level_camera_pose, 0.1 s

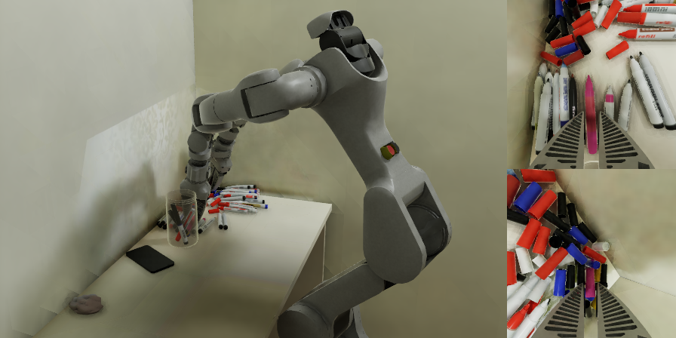R -167 871 2186, -26 91 33, -50 -42 76, 20. L -215 883 1896, -14 97 19, 96 18 -20, 23. Base. Camera 894, 0 34 94, 100 0 0
R458718797474591533450458576020 L446721724486597519596518480023 B500500500

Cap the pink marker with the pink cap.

R458718796474591533450458576020 L446721724486597520596518480024
